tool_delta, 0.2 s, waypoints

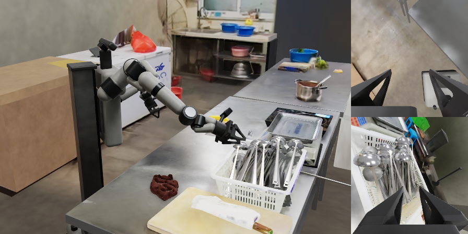R 269 604 1379, 87 49 9, 43 -65 -63, 36. L -133 814 2298, 36 88 30, 37 16 -92, 89. Base. Camera 836, 0 34 94, 100 0 0

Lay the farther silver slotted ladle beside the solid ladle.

R500501500500500500502 L500500500 B500500500
